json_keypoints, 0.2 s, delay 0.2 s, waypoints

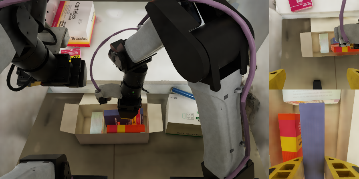R 249 43 100, -19 20 -96, 98 6 -18, 24. L 213 184 313, 34 -1 -94, -1 -100 1, 79. Camera -89 3 711, 57 2 -82, 2 -100 -1
{"right": {"points": [271.5, 19.2, 215.3, 227.5, 41.3, 103.6, 270.8, 44.0, 95.8]}, "left": {"points": [172.3, 184.9, 425.6, 212.5, 134.2, 313.1, 213.0, 233.0, 312.1]}}

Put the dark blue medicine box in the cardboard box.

{"right": {"points": [265.8, 15.8, 201.1, 224.5, 39.7, 89.1, 264.8, 41.3, 82.1]}, "left": {"points": [172.0, 185.4, 425.9, 212.4, 134.3, 313.6, 212.6, 233.7, 312.4]}}
